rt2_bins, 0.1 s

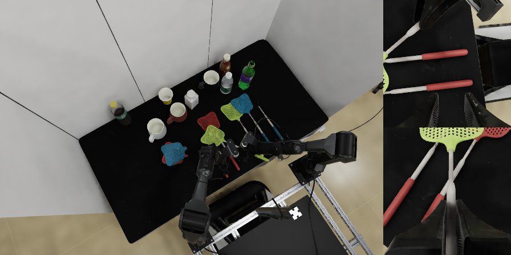R 224 -75 96, 46 44 -77, 52 -84 -17, 8. L 205 40 161, -14 -34 -93, -99 11 11, 26. Camera 85 254 1362, 26 -13 -96, -49 -87 -1

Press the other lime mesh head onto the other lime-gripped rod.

0 137 125 120 128 118 105 255 128 128 128 128 128 128 189
